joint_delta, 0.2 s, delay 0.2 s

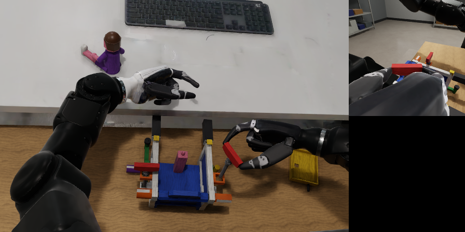R joints -38 -40 52 7 32 1 21, 379 -26 78, -47 85 -24, 87 49 0, 50, tips -22 82 169, -24 148 176, -27 102 120, -46 104 116, -64 103 111. L joints -51 19 -34 51 -33 0 -42, 519 51 93, -27 -96 1, 92 -26 -30, 35, tips -6 88 165, -5 143 176, 7 99 121, 26 105 118, 44 109 116. Camera 8 192 713, 57 -13 -81, -2 -99 14

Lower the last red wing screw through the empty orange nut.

R502505504509496495499450t500500500 L500500500500500500500506t500501500i500499500m500500500l500500500
